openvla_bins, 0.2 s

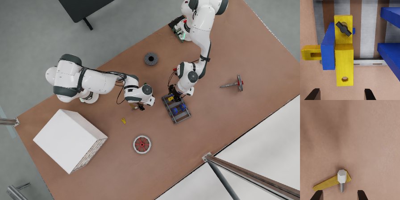R -97 40 1375, -22 28 93, 42 89 -17, 41. L 167 -23 1321, -24 34 91, 44 87 -21, 52. Camera 1466, -1 -18 -98

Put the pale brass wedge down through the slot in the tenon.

123 134 147 128 130 129 117 128 128 128 128 128 128 151
